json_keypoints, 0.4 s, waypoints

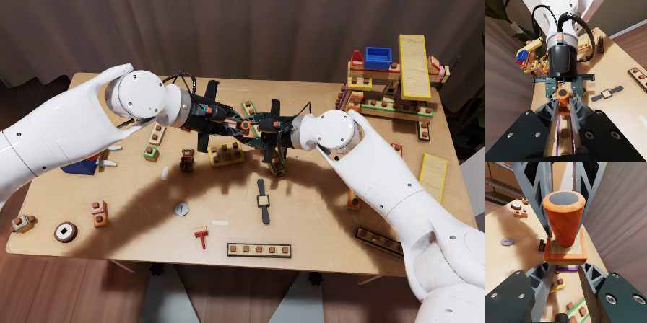R 548 -7 154, 27 85 -45, 92 -9 39, 30. L 518 -12 220, 24 -73 -64, -89 10 -44, 14. Camera 105 -46 829, 47 3 -88, 7 -100 0
{"right": {"points": [515.5, -108.7, 207.9, 525.2, -4.5, 144.1, 571.5, -9.1, 163.5]}, "left": {"points": [489.5, 74.9, 297.7, 503.1, -10.6, 212.8, 533.6, -13.9, 227.9]}}

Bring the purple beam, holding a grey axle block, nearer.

{"right": {"points": [526.4, -157.8, 210.1, 580.0, -69.1, 148.9, 597.1, -78.5, 153.5]}, "left": {"points": [488.8, 75.8, 298.9, 508.6, -10.4, 217.2, 526.5, -12.3, 226.0]}}
